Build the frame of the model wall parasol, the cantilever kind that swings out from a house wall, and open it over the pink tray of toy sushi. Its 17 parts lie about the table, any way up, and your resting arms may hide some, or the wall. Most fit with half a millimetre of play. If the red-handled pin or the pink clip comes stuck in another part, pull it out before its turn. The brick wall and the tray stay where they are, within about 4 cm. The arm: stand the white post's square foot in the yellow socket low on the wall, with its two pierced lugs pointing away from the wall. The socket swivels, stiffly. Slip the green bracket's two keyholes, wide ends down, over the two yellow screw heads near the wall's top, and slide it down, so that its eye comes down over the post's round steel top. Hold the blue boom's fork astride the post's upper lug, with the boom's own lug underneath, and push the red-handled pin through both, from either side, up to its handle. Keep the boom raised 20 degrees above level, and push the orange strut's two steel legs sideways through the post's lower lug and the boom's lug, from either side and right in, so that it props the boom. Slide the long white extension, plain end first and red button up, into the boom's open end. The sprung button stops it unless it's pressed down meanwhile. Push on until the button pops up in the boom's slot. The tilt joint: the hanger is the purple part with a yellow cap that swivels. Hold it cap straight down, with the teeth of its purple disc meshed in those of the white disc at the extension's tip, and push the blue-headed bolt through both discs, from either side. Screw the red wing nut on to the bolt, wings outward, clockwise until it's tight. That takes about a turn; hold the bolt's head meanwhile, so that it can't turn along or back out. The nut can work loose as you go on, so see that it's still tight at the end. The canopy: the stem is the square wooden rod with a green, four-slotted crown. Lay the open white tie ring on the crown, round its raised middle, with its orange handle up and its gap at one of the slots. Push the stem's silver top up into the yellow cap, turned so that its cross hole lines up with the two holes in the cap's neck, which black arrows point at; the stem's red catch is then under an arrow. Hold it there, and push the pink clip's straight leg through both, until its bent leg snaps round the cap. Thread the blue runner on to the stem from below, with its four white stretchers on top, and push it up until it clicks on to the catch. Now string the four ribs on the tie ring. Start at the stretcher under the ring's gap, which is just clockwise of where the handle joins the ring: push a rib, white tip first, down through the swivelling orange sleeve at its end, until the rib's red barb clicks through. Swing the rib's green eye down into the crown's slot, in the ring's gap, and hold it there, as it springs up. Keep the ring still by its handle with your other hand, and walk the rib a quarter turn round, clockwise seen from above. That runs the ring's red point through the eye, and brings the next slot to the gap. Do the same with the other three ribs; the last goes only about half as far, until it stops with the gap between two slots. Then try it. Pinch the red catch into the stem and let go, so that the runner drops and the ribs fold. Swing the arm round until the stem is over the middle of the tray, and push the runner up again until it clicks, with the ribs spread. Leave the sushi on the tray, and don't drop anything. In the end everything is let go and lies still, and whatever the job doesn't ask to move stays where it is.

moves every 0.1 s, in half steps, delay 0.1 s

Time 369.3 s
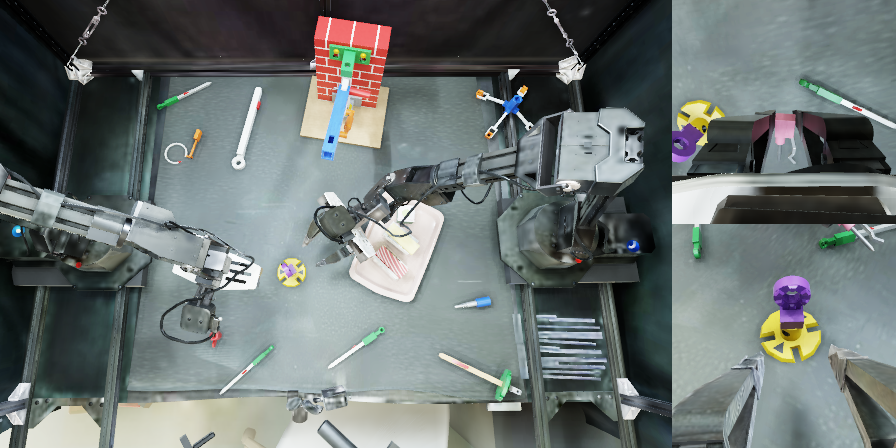C577 R491704283427550453445499584040 L453705273499600492599500486013

L501486490501458508490
L499488490503458510490
L503490492501474506490
L502494496500490502490
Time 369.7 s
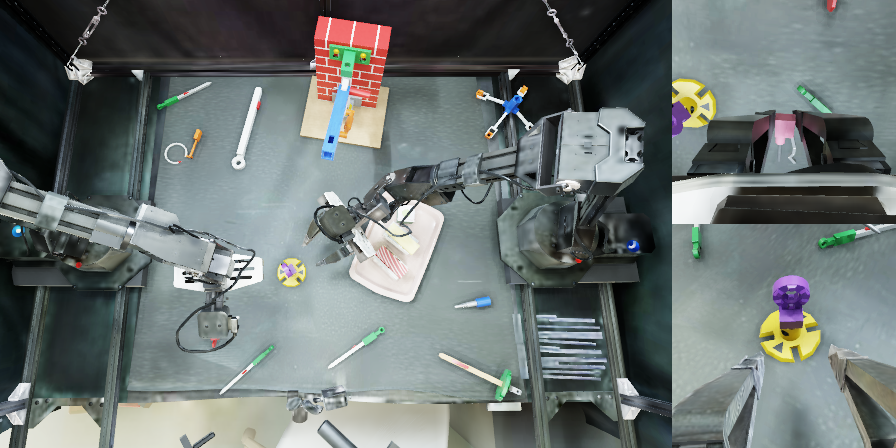C577 R491704283427550453445499584040 L452704272495600493599506510013

L504496496
L504496498
L502498498
L502498498
L502498498
L502498498
L502498498
L502498498
L502498498
L502498498
L502498498
hold
hold
L502498498
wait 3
R500500498 L502494496502486502490
R502502498 L505490494503470506490
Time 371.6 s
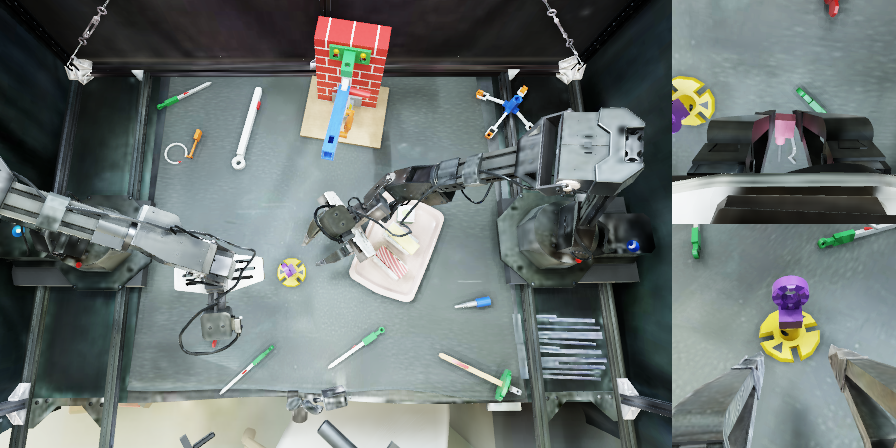C577 R491704283427550453445499584040 L453703271495600493599506515013

R502500496 L505488492505462509490
L505490490505460511490
R504502498 L507490491507460511490
R504502498 L507490489507460511490
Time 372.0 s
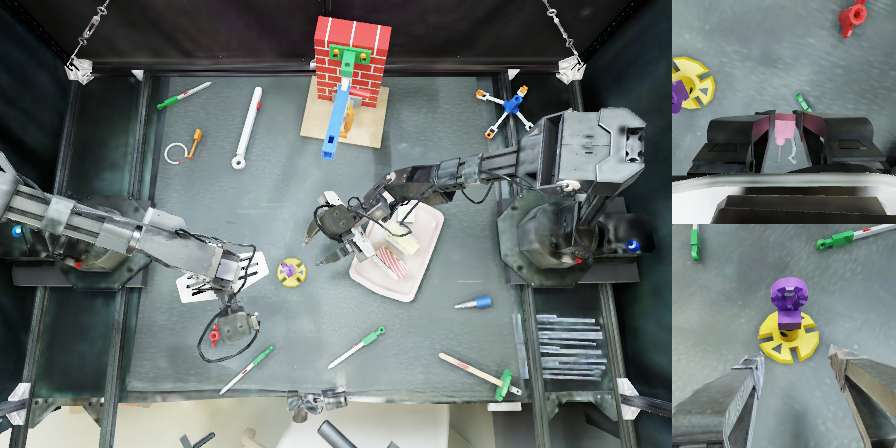C577 R490704283427550453446499584040 L454701270492599494591510540013

R502502498 L511490487507460509490
R502502498 L514490485507460509490
R502502498 L518490486509460509490
R502502498 L522490484509460509490
